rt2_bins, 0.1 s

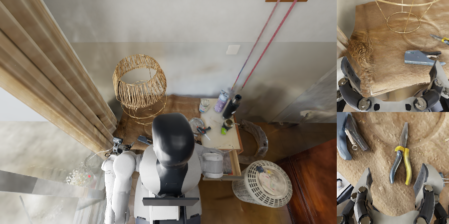R 301 67 57, 45 45 -77, 71 -71 0, 78. L 247 343 150, 92 -26 -29, -27 -96 0, 126. Camera -196 -3 1348, 50 1 -86, 1 -100 -1

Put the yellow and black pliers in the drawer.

0 128 125 128 128 128 126 97 128 128 128 128 128 128 0
